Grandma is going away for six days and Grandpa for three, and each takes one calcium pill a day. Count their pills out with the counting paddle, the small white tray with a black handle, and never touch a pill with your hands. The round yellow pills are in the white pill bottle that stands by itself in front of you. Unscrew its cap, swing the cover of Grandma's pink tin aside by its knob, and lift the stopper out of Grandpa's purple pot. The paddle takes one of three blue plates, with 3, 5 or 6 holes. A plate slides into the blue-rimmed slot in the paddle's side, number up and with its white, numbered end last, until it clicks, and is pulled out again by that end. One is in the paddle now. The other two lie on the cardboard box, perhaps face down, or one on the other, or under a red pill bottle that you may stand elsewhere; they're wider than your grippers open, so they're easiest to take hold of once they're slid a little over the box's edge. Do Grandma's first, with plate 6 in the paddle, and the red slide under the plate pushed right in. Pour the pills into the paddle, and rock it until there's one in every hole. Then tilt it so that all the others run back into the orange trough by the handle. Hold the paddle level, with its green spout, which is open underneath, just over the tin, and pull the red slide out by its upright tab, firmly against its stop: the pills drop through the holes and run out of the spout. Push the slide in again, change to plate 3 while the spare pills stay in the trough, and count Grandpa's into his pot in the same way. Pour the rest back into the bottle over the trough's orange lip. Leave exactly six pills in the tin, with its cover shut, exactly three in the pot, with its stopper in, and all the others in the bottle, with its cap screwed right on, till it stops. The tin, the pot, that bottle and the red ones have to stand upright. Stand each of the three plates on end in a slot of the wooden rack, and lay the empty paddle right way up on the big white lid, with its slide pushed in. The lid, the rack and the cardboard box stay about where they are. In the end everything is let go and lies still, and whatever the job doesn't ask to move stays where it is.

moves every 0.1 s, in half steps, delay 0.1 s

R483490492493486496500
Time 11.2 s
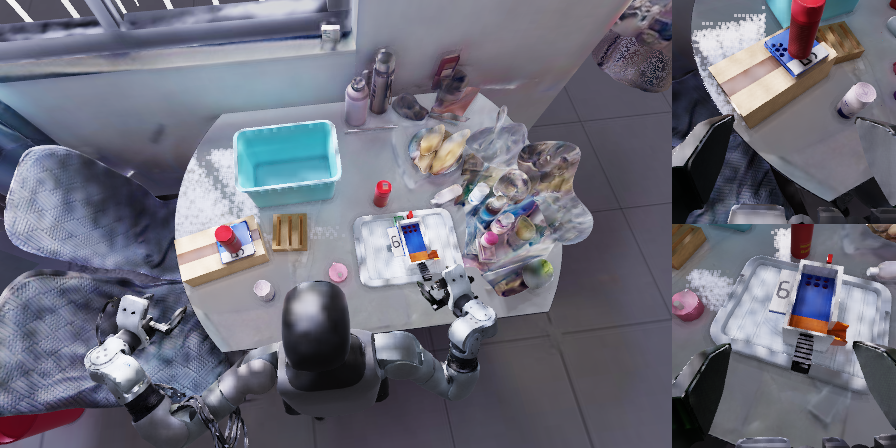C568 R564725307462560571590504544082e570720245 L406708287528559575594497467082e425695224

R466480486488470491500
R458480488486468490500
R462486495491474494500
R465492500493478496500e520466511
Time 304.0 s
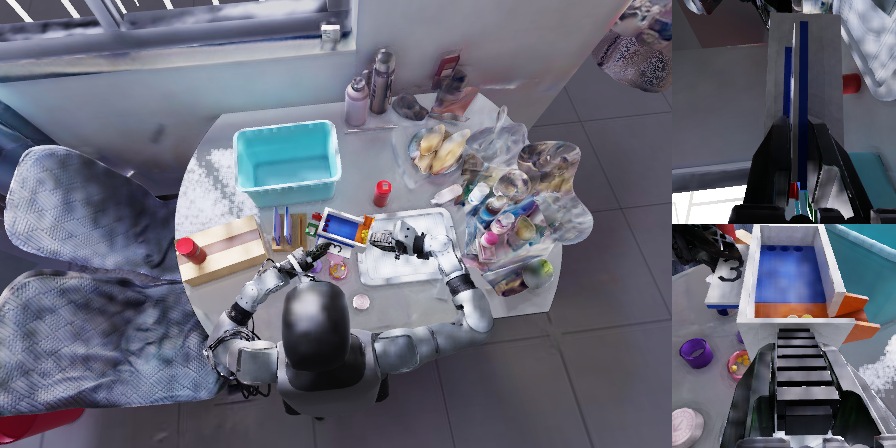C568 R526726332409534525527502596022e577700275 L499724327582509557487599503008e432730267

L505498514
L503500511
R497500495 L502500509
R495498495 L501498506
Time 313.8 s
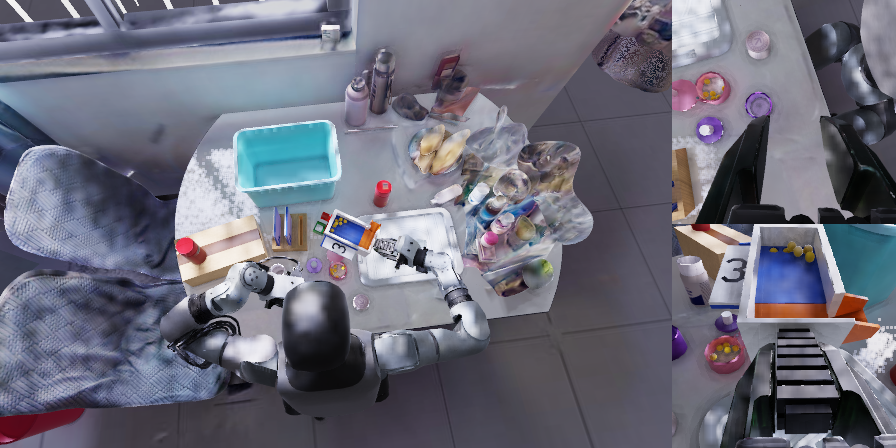C568 R530737332412527539539495592022e577708270 L481721290559580486479499402033e420695272

R500518490515498516490
R502518492509498514490
R502516492505496514490 Le498490493
R501512494502496511490 Le498490493
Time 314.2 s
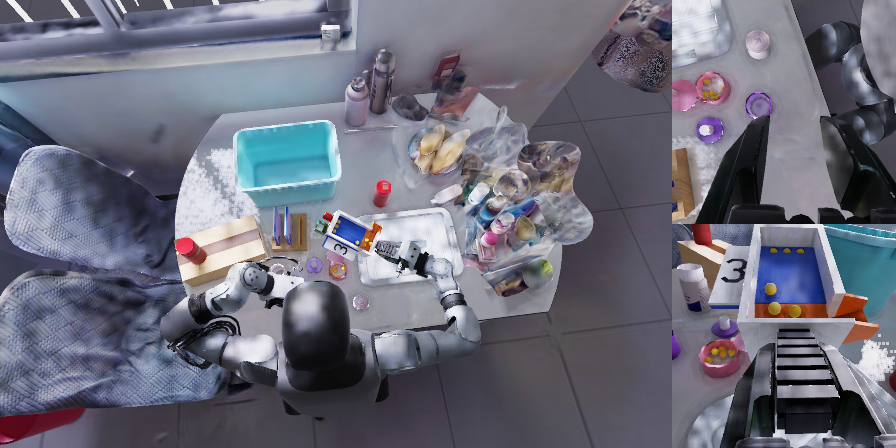C568 R530740331410516541540492591022e574714270 L481721290559580487479499402033e420694272

R499504498494494507490
R498498501484492506490
R497496503478490507490
R498502501474490506490
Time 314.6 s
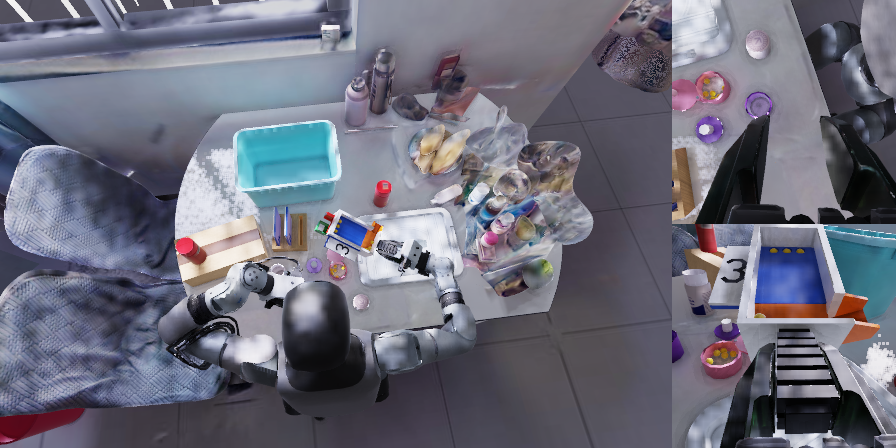C568 R531740332408513538538496592022e573716271 L481721290559580486479499402033e420693272

R498504500480494505490
R497502497483494502490
R497500497485494501490
R495498497486494499490
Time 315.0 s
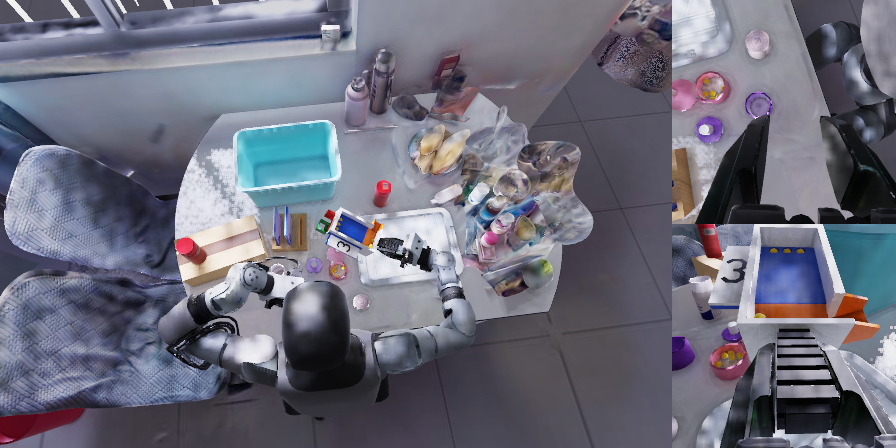C568 R532739333407515534536506593022e573715274 L481721290559580486479499402033e420693272

R493496496493496496490
R492496492498498493490
R490492491502498492490
R492496492500500490490
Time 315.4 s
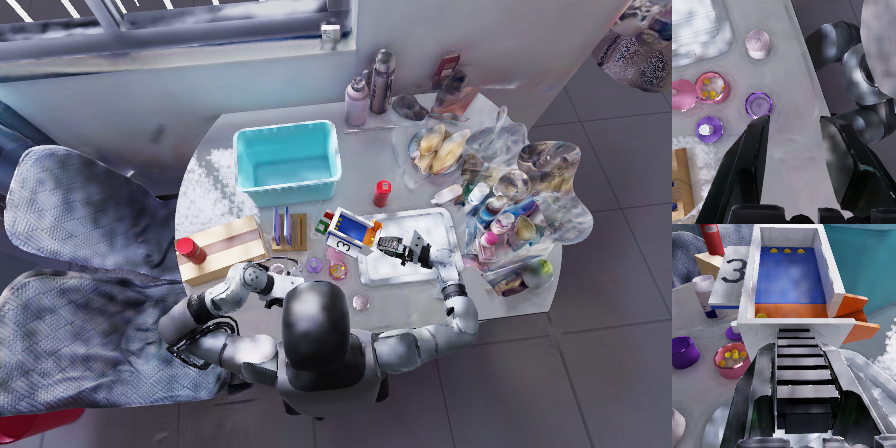C568 R531738333407519533535507593022e574712274 L481721290559580486479499402033e420693272

R492496492500500490490
R492496492500500490490e507490489
R492494492502500490490
R493492496502500490490
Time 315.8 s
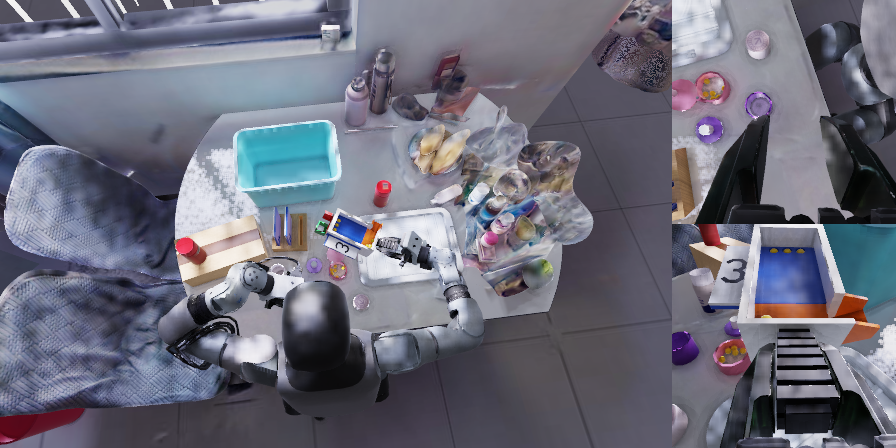C568 R531737332409524534536505593022e575710273 L481721290559580486479499402033e420693272

R493496496502498492490 Le499492494
R493500496 Le499492494
R495502495
R497502495
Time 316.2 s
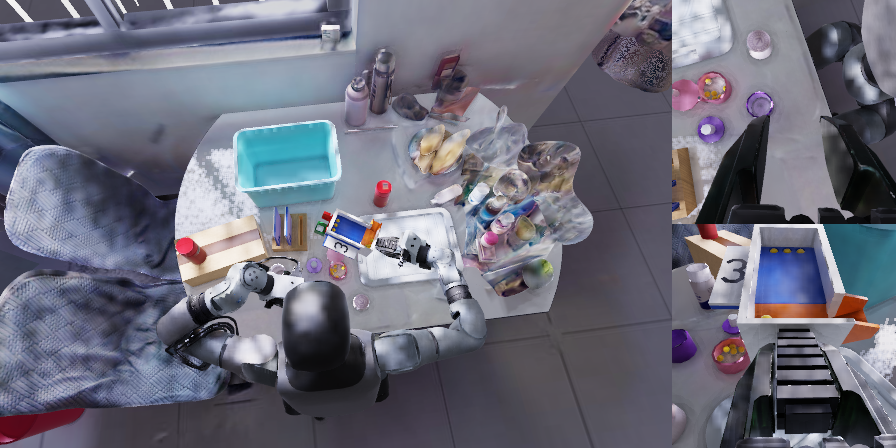C568 R530736332410527535537503593022e576709272 L481721290559580487479499402033e419692271

R497500495
R497502495
R497502495
R497502495
R497502495
R495502495
R497502495
R497502495
R497502497
R497502495
R497502497
R497502497
R497502495
R495502495
R495500495
R495500495
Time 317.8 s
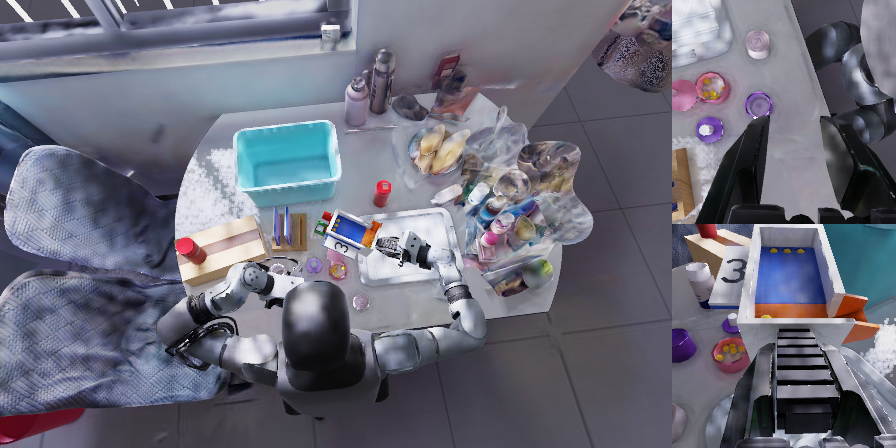C568 R531736332410527535537502593022e576708272 L481721290559580486479499402033e419692271

R497502497
R497502497
R497502497
R497502497
R497502497
R497502497
R497502497
R501500486 L502506507
R508500475500496498490 L506512516
R512496468 L509518523
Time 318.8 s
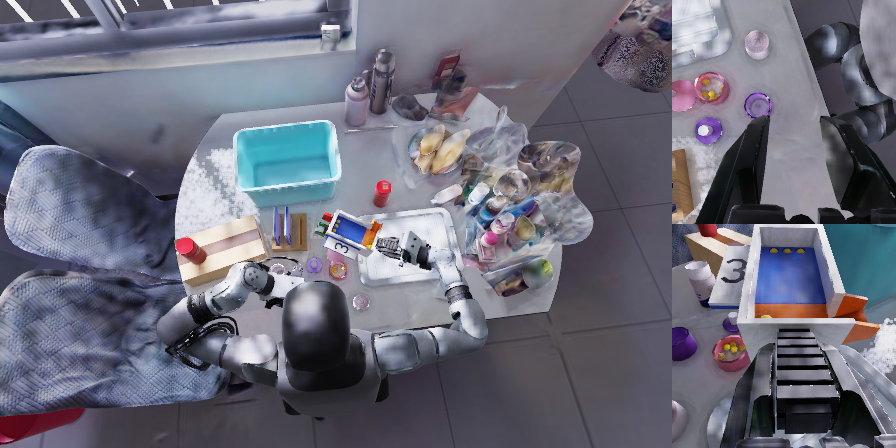C568 R531737331411529534537503593022e576708271 L481722290559579486479498402033e420693272

R511488470502494500490 L508520527
R510486469502494500490 L506520526
R510488469500494500490 L508520527
R509490473 L506518524
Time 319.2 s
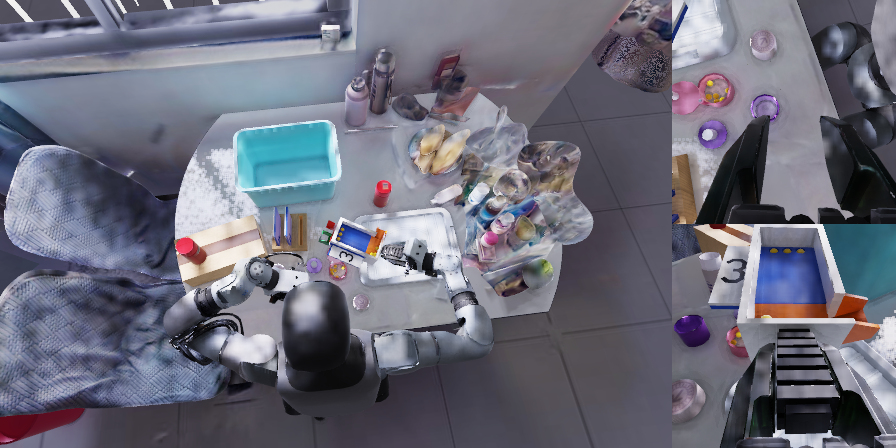C568 R534737326411531533535502594022e578705268 L483725294559579485479498402033e421696276

R509494473500494500490 L508518525
R507498471 L508516525
R508502467500494498490 L510518525
R508502467500494498490 L508518527
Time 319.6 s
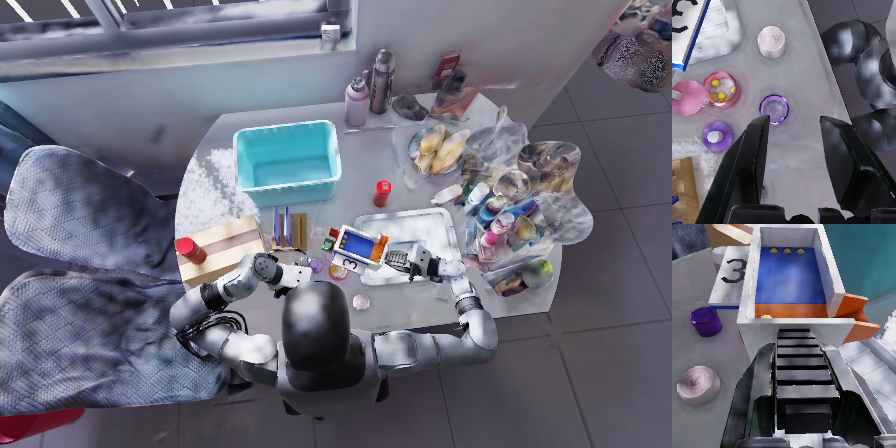C568 R537737321410532530533502594022e579702265 L485728297559579485479497402033e423698279

R508500469500494498490 L510518527
R510502467500494500490 L510516527
R507502471500494500490 L509514523
R505506470500494500490 L508514525
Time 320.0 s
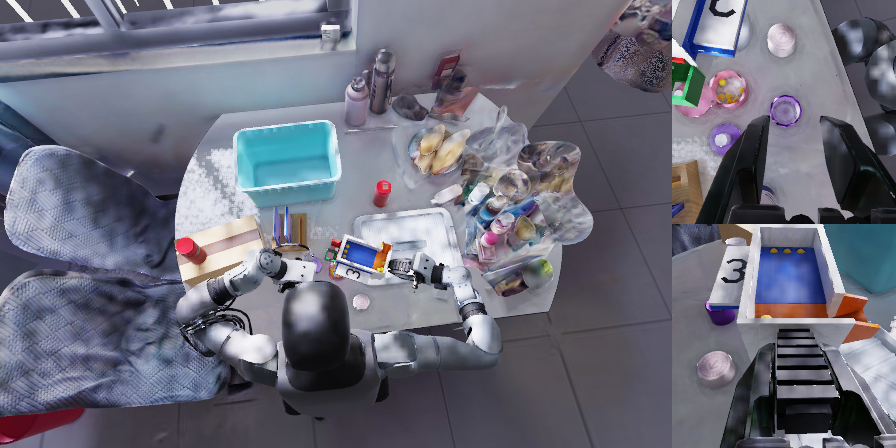C568 R538737316410534527529501596022e580700262 L486732301559579485479497402033e425701282

R505512470 L508516525
R504514466499496498490 L510516525
R503516464497494495490 L510516525
R501516463497492495490 L511516523
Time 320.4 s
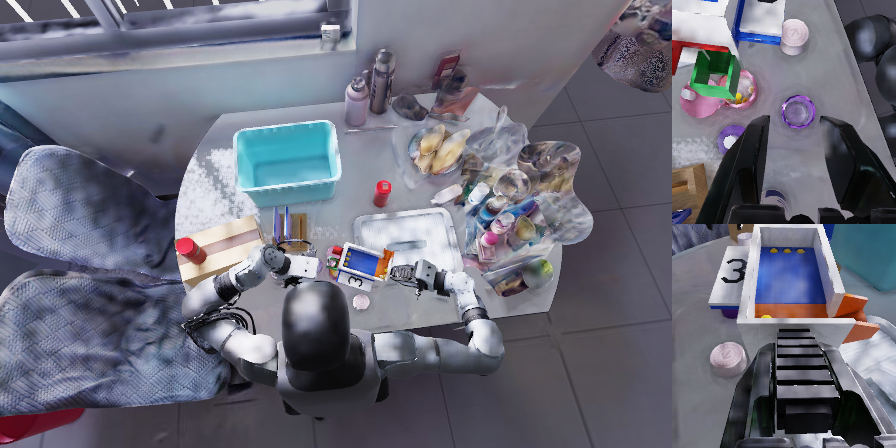C568 R540739311410535525527501596022e580699260 L488735305559579485480497402033e426702284

R500516465499492498490e500504484 L509514523
R502516467499494498490 L509512521
R500512475 L506508516
R499512477 L504502509
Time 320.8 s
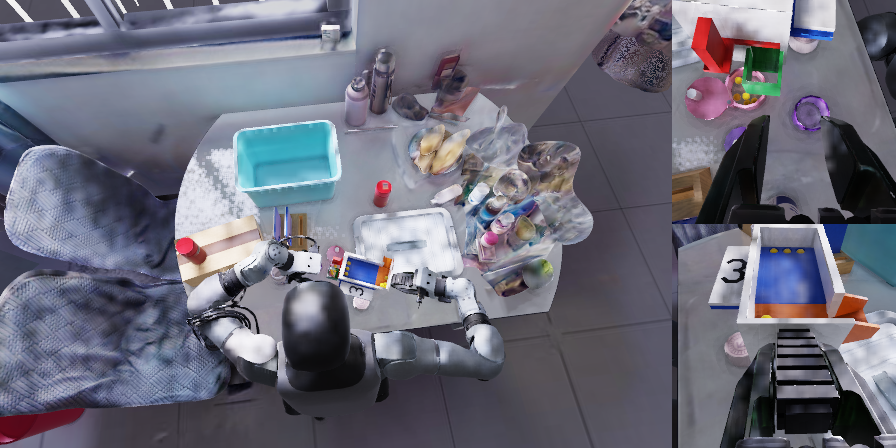C568 R540741307410537523524500597022e580699258 L489738308559579486480497402033e428704286

R495512476496498499490 L503496505
R494514474 L504496501
R494514474497498497490 L504496501
R494512476 L504494501
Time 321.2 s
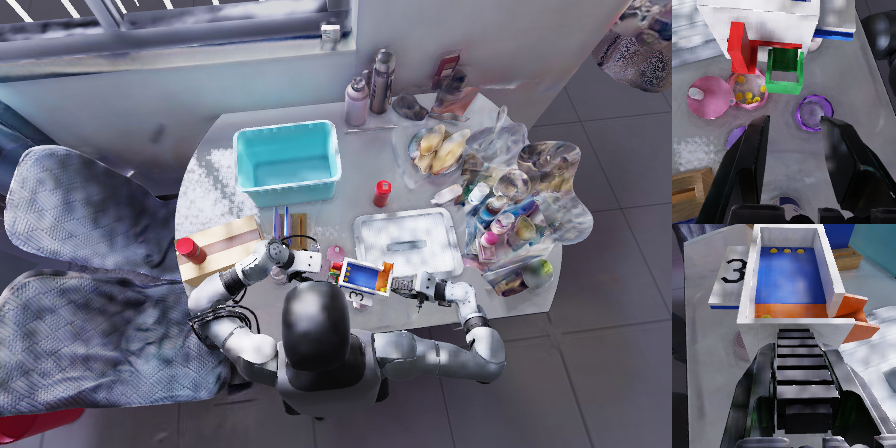C568 R540742304410538522523500597022e580699256 L489739309559579486480497402033e429705286

R493510478 L504494501
R493510480496498499490 L504494501
R495510480 L504494501
R496510481 L504494501
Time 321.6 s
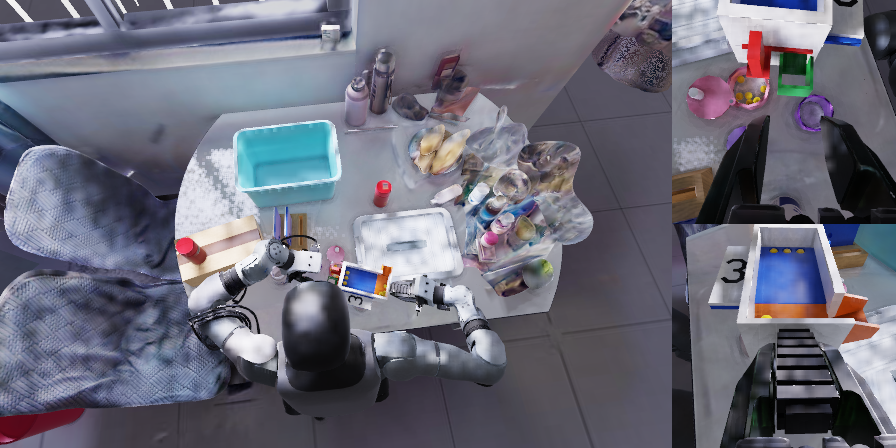C568 R539743302410539521523499597022e580698255 L489739309559579486480497402033e429705286

R496510481 L502496500
R495510480496500499490 L501496502
R495510480 L501496502
R495510480
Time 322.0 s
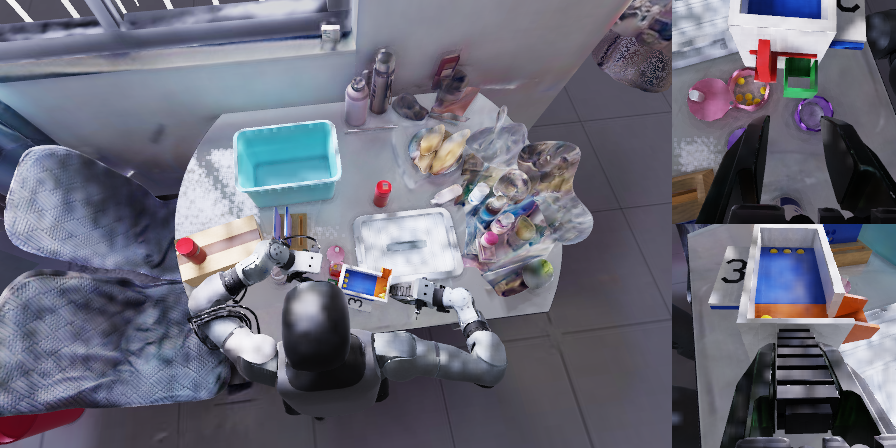C568 R539744301411540521522499597022e580698255 L489738309559580486479498402033e429704286

R494508482496498499490
R495508480
R495508480
R496510481
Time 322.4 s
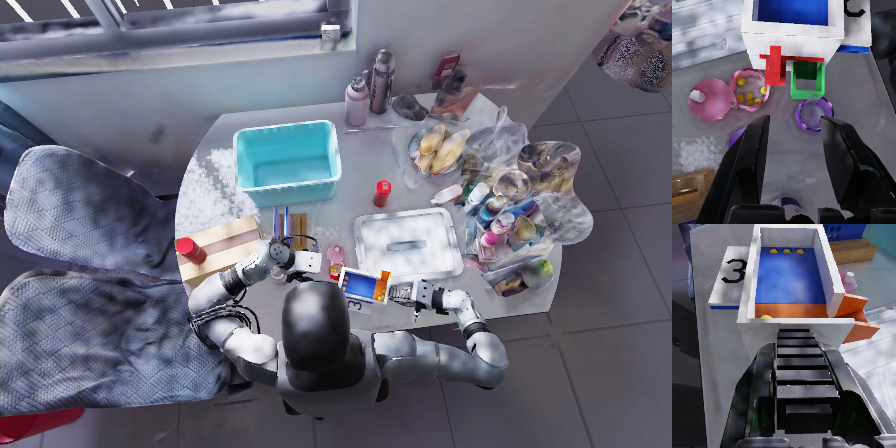C568 R539745299411541520522499598022e580698254 L490738309559580486479498402033e429704286

R495510480
R495510480
R496508483494500501490
R496506485
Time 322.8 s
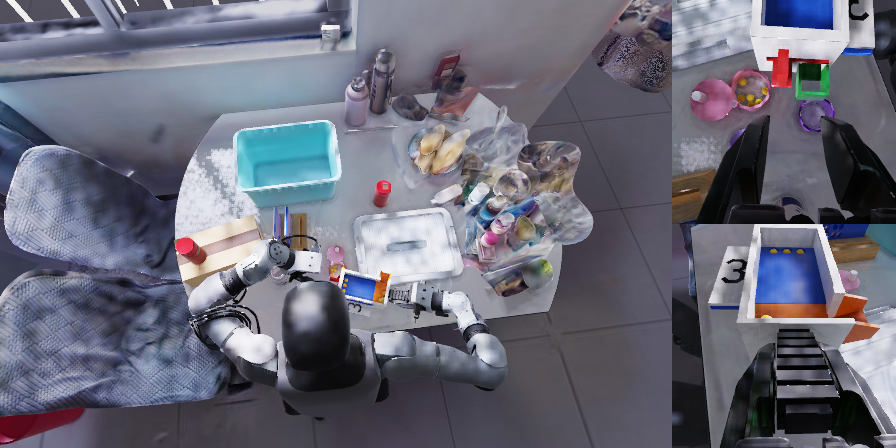C568 R539745298411541520522499598022e580698254 L490738309559580486479499402033e429704286

R497506487
R497506487
R497506489
R497506489
R497506487
R497506487
R499506487
R497506489
R497506487
R499506487
R497506487
R497506489
R497506487
R499506487
R499506487
R497506487
R497506489
R497506489
R497506487
R499506487
R497506487
R497506487
R497506487
R497506487
R497506487
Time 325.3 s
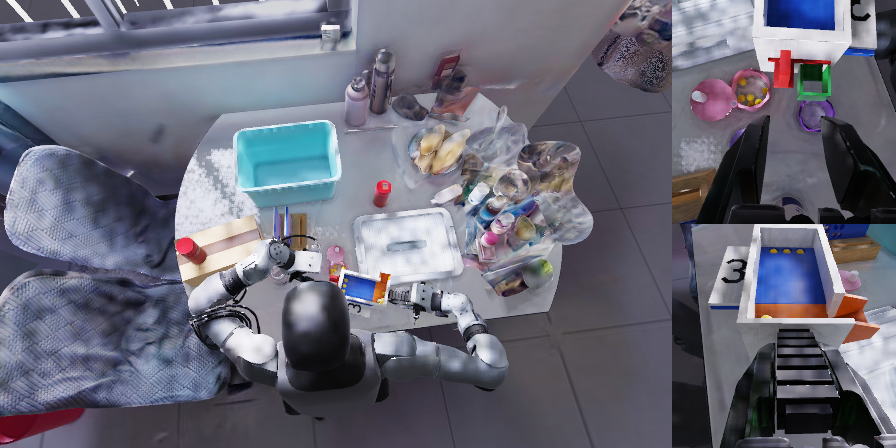C568 R538745298411541520522499598022e580697253 L490738309559580486479499402033e429704286

R498504489
R498504493
R499502496
hold
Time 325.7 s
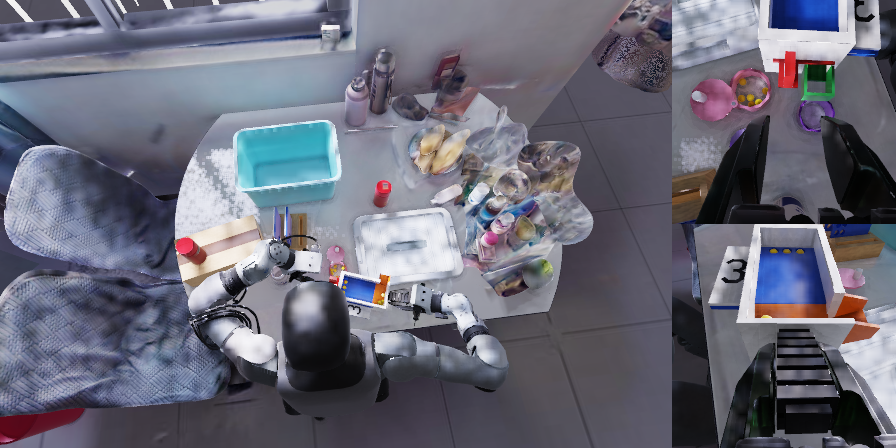C568 R538746297411541520522501598022e580697253 L490738309559580486479499402033e429704286

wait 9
R489506502 L507510498
R479510501 L511520497
R481510502 L509518496
R480514499 L510522494
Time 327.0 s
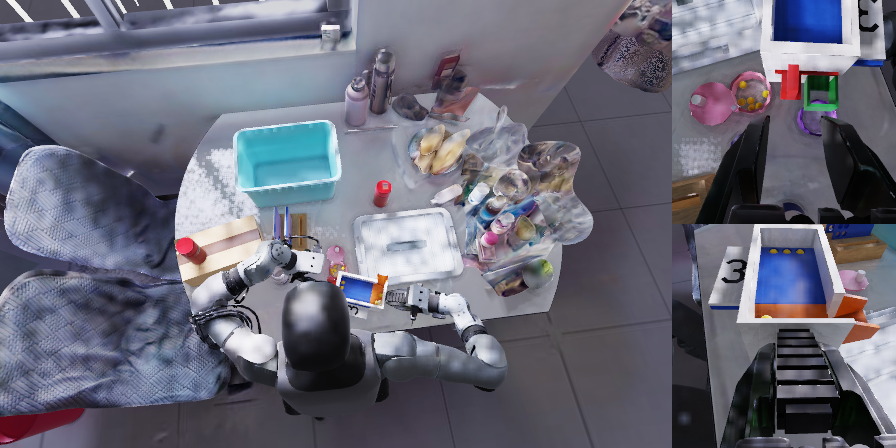C568 R536746297411541519521501598022e580698253 L491739309559579487479499402033e430705287

R475514500 L512524493500502502500
R479512501 L510522492
R488508497 L510522494
R496504499 L512526493
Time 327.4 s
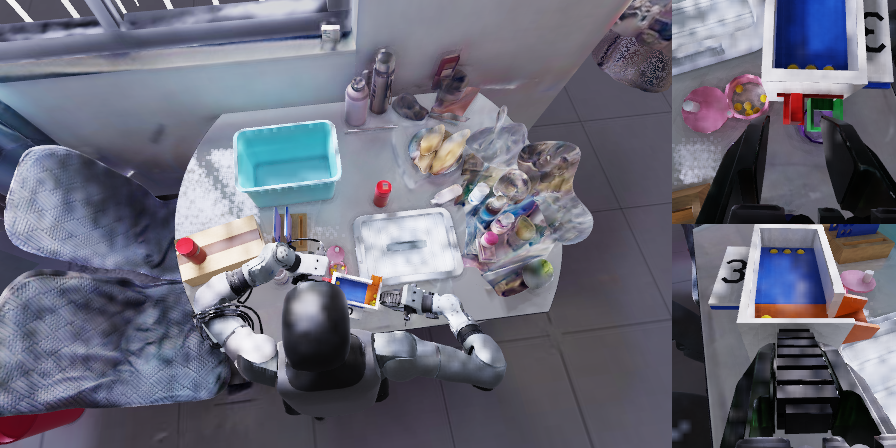C568 R533748297411541519521501598022e580699253 L493742308559580486478499402033e431707287

L516530492500502502500
L516532494
L509522496500502502466
L503514497498500501466
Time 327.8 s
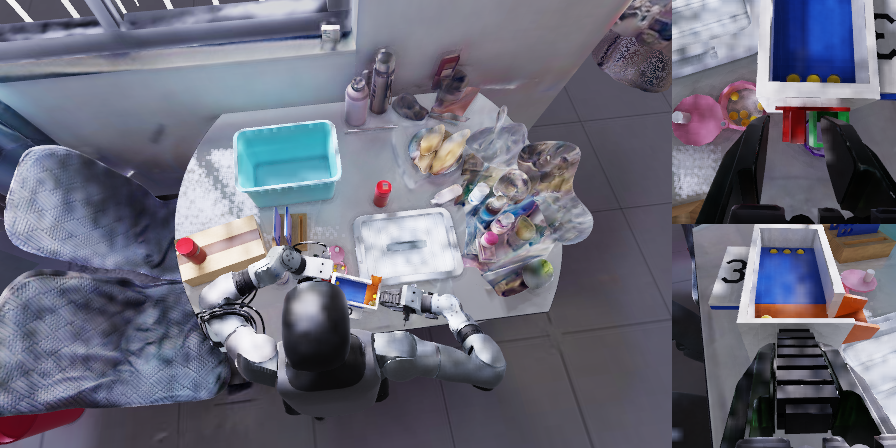C568 R533748297411541519521501598022e580700253 L496746307559580486477500403027e432710288

L499506498500500500481
L499504496498502500493
L499504496498502500493
L499502496500502500493
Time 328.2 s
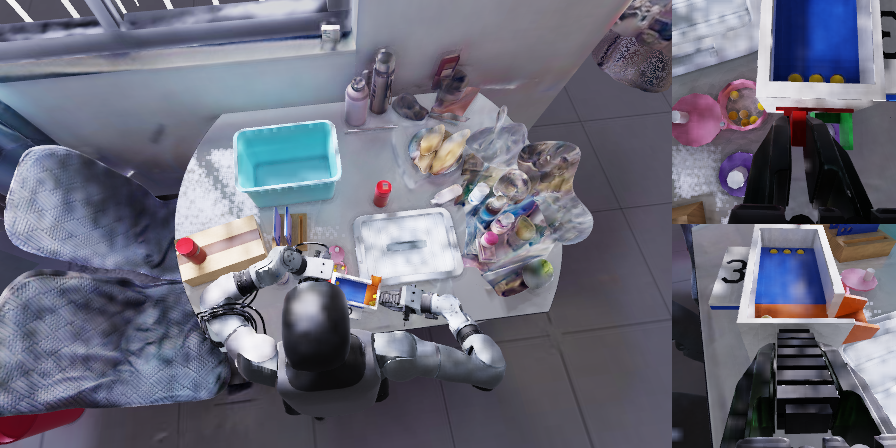C568 R533749297411542519522501598022e579700253 L496747308559580486478500402008e433710288

L488502497
L477502501
L480502499
L479500501
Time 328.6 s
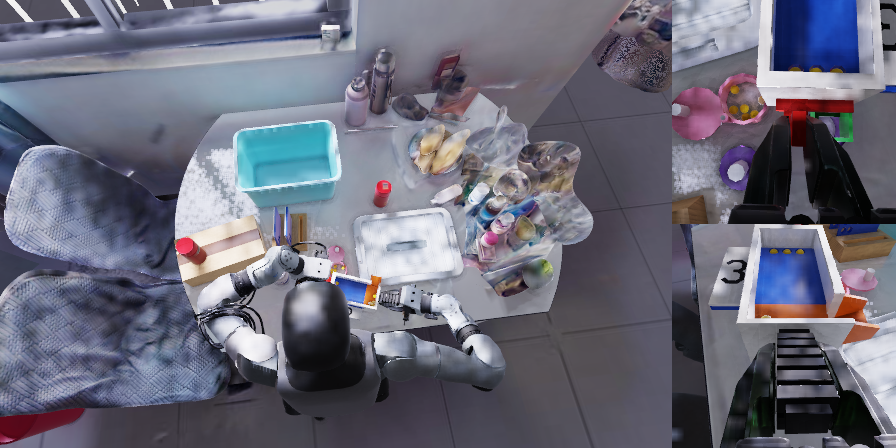C568 R532749297411542519522501598022e579700253 L494747308559580487478500402008e431710287

L479500501
L477500501
L480502499
L480502499
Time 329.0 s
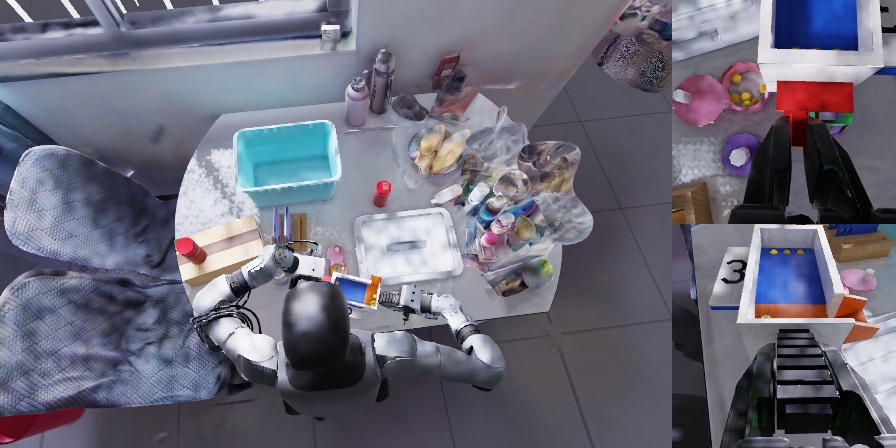C568 R532749297411541520522501598022e579700253 L491747309559580487478500403008e430709285

L482502500
L484500500
L484500498
L486502499
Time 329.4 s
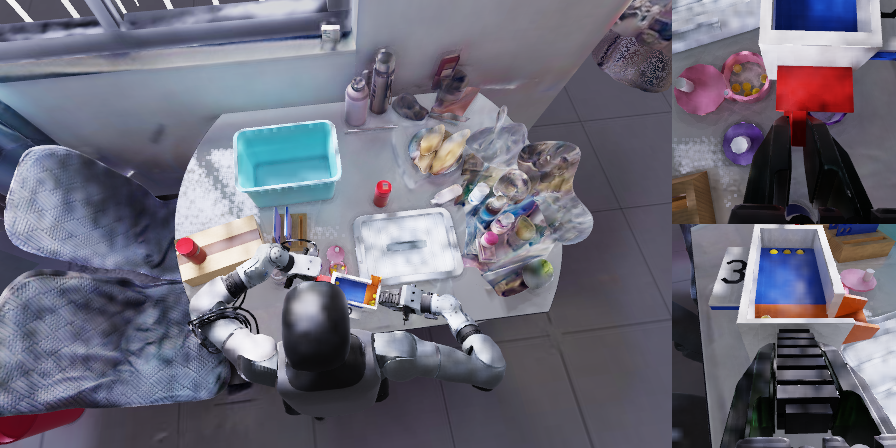C568 R532749297411541520522501598022e579700253 L488747310559580487478501403008e428708284

L486502499
L488502497
L488500497
L488500497
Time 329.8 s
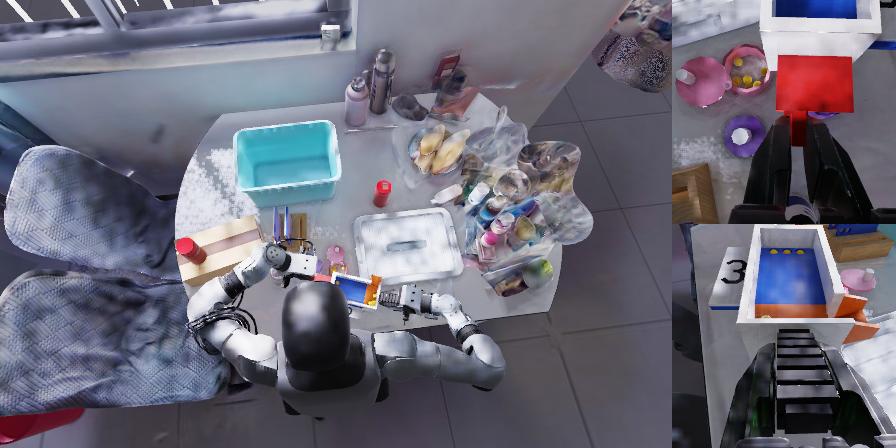C568 R532749297411542520522501598022e579700253 L486747310559580487478501403008e427708283

L490502498
L490502498
L490502498
L488502497
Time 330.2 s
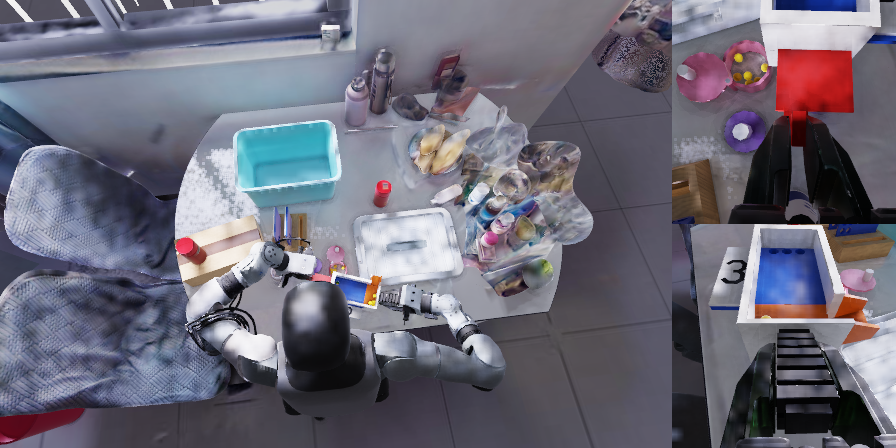C568 R532749297411541520522501598022e579700253 L485747311559580487477501403008e427707283

L486502497
L484502498
L482502498
L480502499
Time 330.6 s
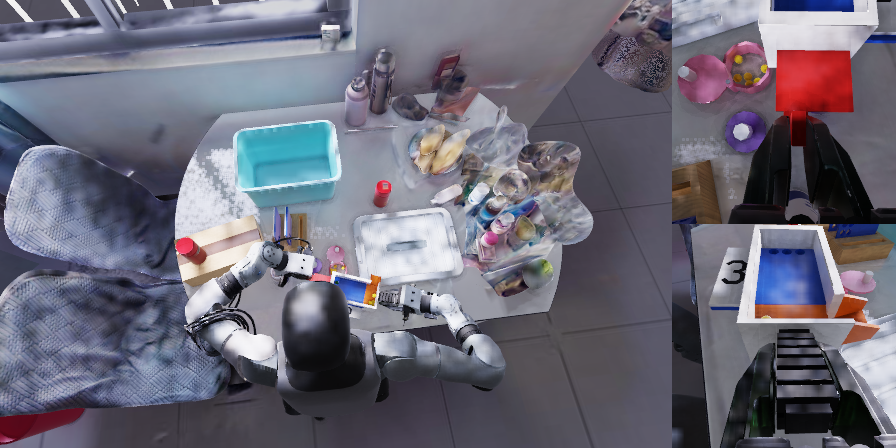C568 R532748297411541520522500598022e579700253 L484746311560579486476501403008e426707282

R504502499 L480504499495498503493
R504504499 L480506499495496505493
R504504499 L482506500495496505493
R504504499 L482506500497494505492
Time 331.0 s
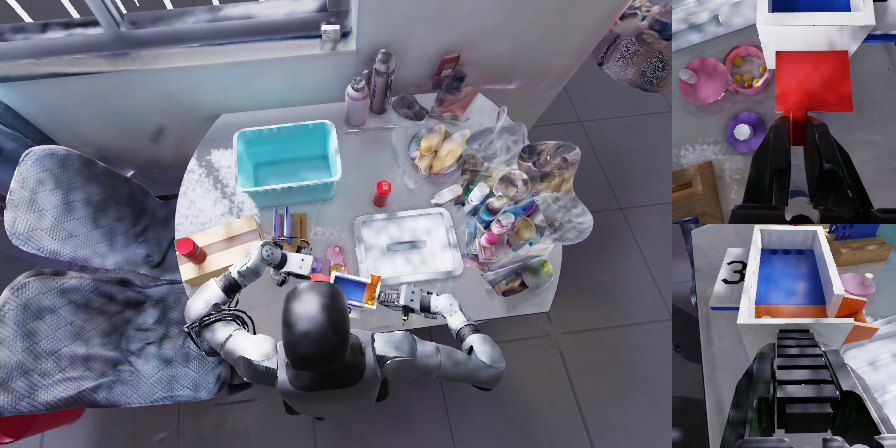C568 R532748297411541520522500598022e579700253 L484746311560578486475502403008e426707282

R504504499 L482506500497494505492
R504504499 L482506500497494505492
R506504499 L484508500497494505492
R506504499 L484508500497494505492
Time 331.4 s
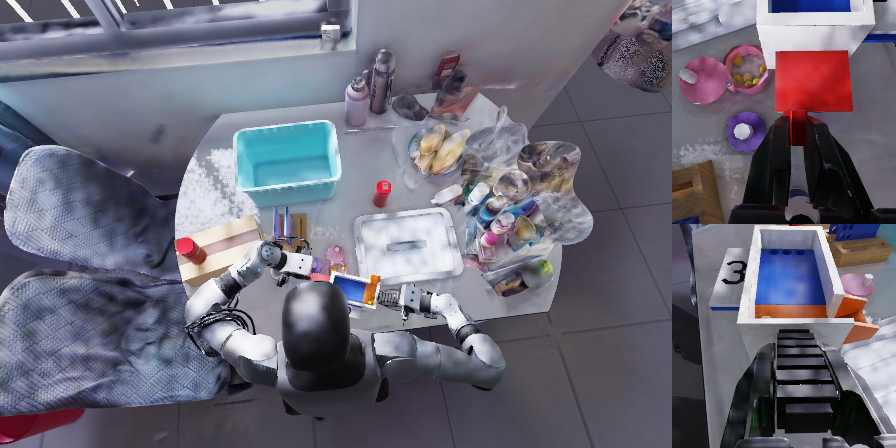C568 R532748297411540520522500598022e579700254 L484746310560578486475502403008e426707282

R506506499 L484508500497494505492
R506506499 L484508500497496505492
R506506499 L484508500495496505492
R505504497 L484508500495496505492
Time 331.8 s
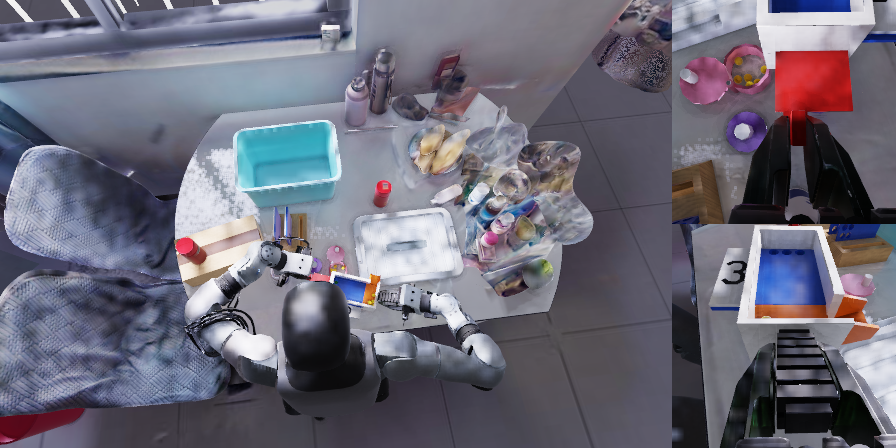C568 R532748297411540520521500598022e579700254 L484746311561578486475502403008e426707282

R505506497 L482508500495496505492
R505504497 L482508498497494505492
R504504499 L484508498497494505492
R507506498 L501508494496494507492
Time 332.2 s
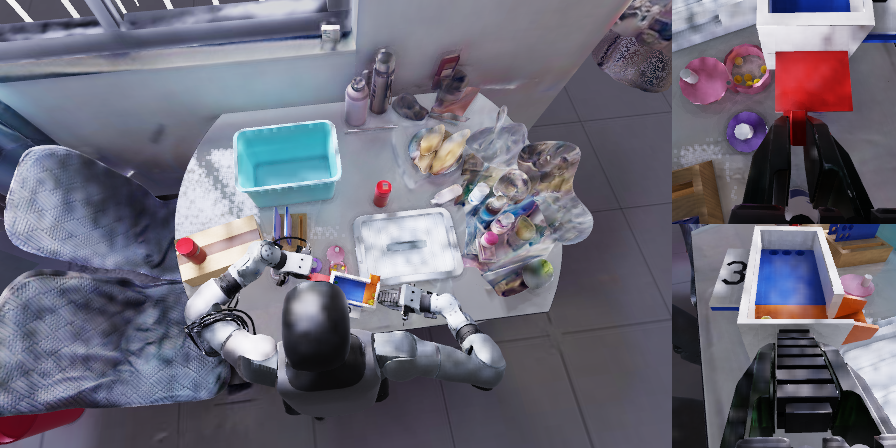C568 R532748297411540520522500598022e579700254 L484746311561578486475502403008e426707282

R506506499 L518510492496496507492
R505506497 L534510488497496505493
R503504497 L544508480
R503504497 L544506482
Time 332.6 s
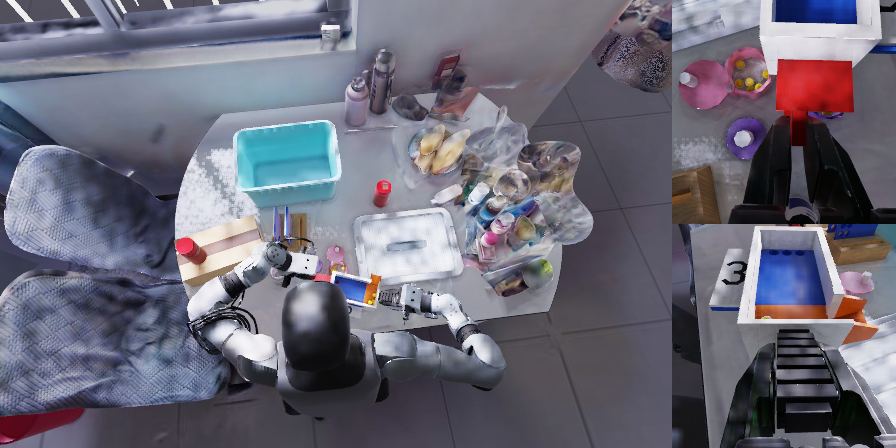C568 R532748297411541520522501598022e579700253 L488747310559580487478501403008e428708284

L537506482
L530506485
L517504488
L515504489
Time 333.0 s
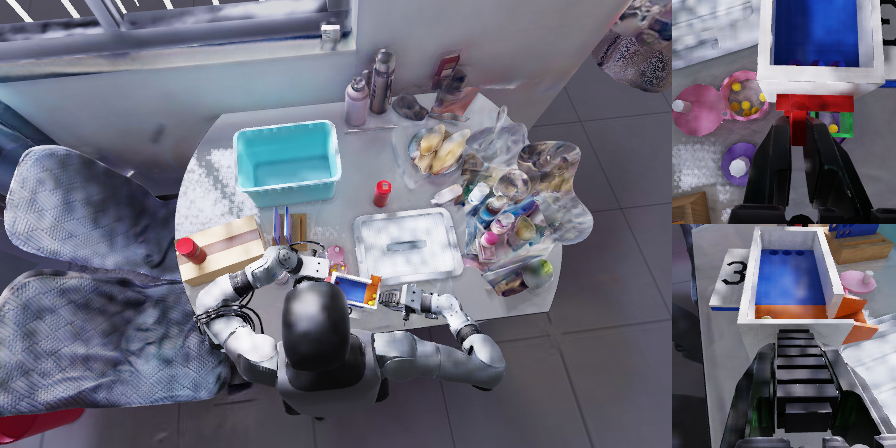C568 R532748297411541520522501598022e579700253 L494747308559580487478501402008e431710287

L514504491
L515504489
L513504491
L514502491
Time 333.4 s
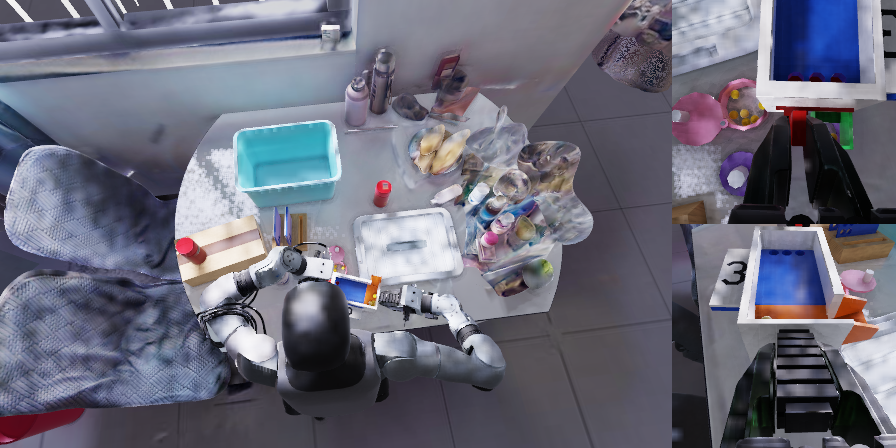C568 R533748297411541519522501598022e579700253 L496747308558580487478500402008e433710288

L516500492
L518500492
L516498492
R496498501 L514496491499504496493
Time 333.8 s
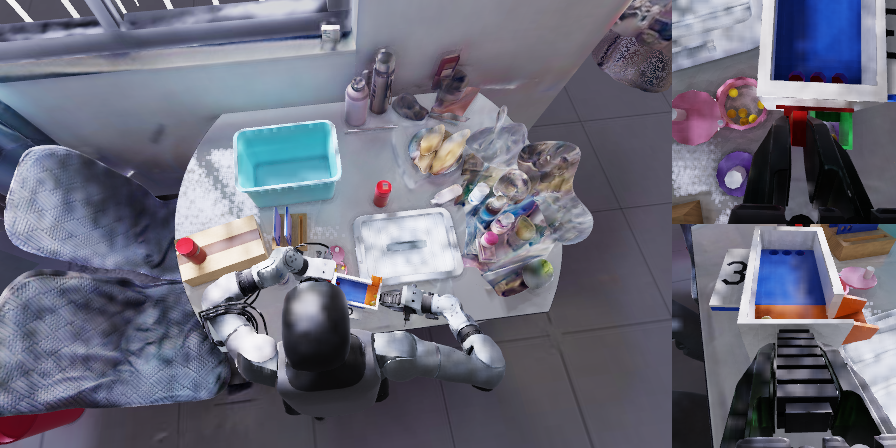C568 R533749297411542519522501598022e579700253 L496748308557581487480499402008e434711289

R494496501 L514494491499506496493
R494496501 L514494491499506496525
R496496501 L514494491499506496525
R496496501 L511496490499506496518
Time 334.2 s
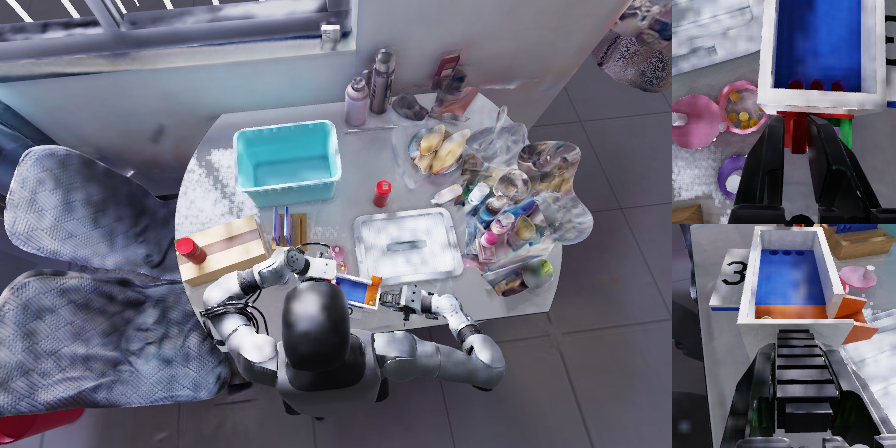C568 R533749296411542519522502598022e579700253 L498748308557581487479499402022e434711289

R497496503 L506498491
R497496503 L504498491
R497496503 L504498491
R497496503 L504500491
